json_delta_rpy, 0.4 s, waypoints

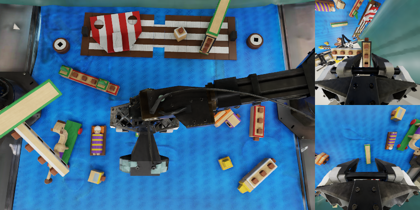R -67 44 118, -1 12 -99, 0 99 12, 59. L -108 287 317, 72 -57 -39, 68 52 51, 31. Camera -138 9 678, 20 0 -98, 1 -100 0

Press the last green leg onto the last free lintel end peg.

{"right": {"position": {"x": -12.2, "y": 12.3, "z": -34.2}, "rotation": {"roll": -6.2, "pitch": -0.3, "yaw": 3.3}, "grip": 0.96}, "left": {"position": {"x": -3.8, "y": -1.0, "z": -7.3}, "rotation": {"roll": 0.5, "pitch": -2.5, "yaw": -0.1}, "grip": 0.00}}
